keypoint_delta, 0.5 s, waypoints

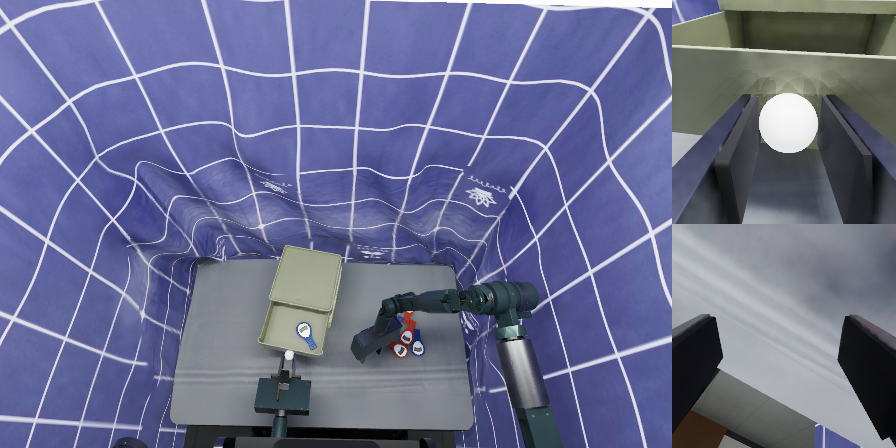R 128 1303 247, -10 96 -26, 85 22 47, 59. L -127 1235 221, 5 25 97, 100 0 -5, 27. Camera 1414, 1 87 49, 100 -1 0

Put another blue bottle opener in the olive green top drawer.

R655564515539524536535491533 L500500500473500501527500499
